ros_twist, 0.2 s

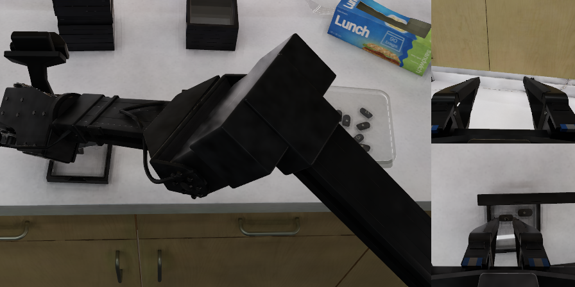R 462 63 30, 42 -17 -89, -22 -97 8, 20. L 292 313 488, 99 7 10, 7 -100 -2, 65. Camera 1 0 701, 53 -19 -83, -21 -97 9

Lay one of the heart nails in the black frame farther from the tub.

right_twist: {linear: {x: 0.001, y: 0.001, z: 0.002}, angular: {x: 0.00, y: 0.00, z: 0.00}}
right_gripper: {position: 0.015}
left_twist: {linear: {x: 0.000, y: 0.000, z: 0.000}, angular: {x: 0.00, y: 0.00, z: 0.00}}
left_gripper: {position: 0.065}
